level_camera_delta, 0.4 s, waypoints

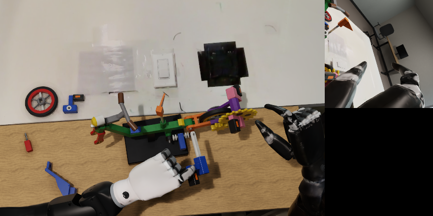R 205 779 279, -78 7 62, 25 -88 41, 39, tips 15 84 171, 14 137 190, 6 91 124, -8 97 116, -31 110 118. L 63 881 190, 76 47 44, 50 -86 5, 12, tips -11 101 161, -12 140 168, -3 110 116, 11 112 111, 35 114 109. Camera 1118, 0 94 35, 100 0 0

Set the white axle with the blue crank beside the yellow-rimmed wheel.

R461521458518494501506t500501500i500498500 L461466512509486481488t500500500
